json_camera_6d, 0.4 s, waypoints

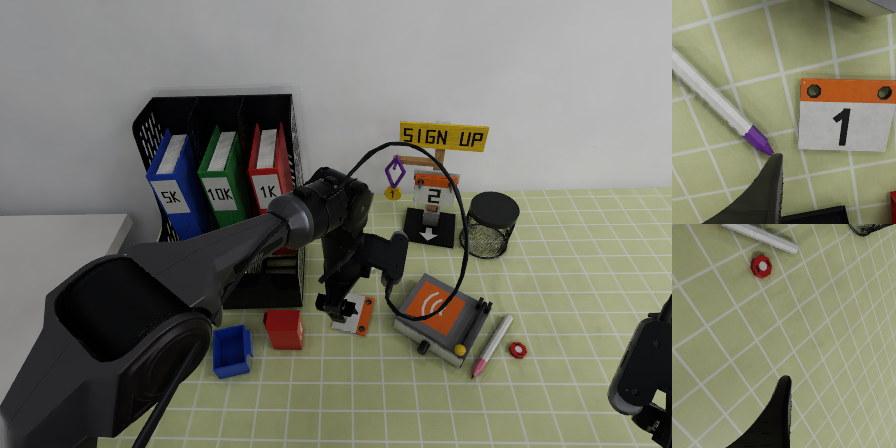R 349 148 424, 12 5 99, 41 -91 0, 83. L 17 110 615, 5 65 76, -26 74 -62, 86. Camera 591, -5 -67 -74
{"right": {"position": [0.349, 0.148, 0.424], "rotation": [-0.904, -0.406, 0.133, 0.409, -0.913, -0.004], "gripper": 0.083}, "left": {"position": [0.017, 0.110, 0.615], "rotation": [0.965, 0.162, -0.207, -0.257, 0.743, -0.617], "gripper": 0.086}}

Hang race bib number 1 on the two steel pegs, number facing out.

{"right": {"position": [0.345, 0.145, 0.422], "rotation": [-0.879, -0.470, 0.083, 0.468, -0.883, -0.038], "gripper": 0.082}, "left": {"position": [0.018, 0.112, 0.612], "rotation": [0.962, 0.172, -0.213, -0.269, 0.733, -0.624], "gripper": 0.086}}
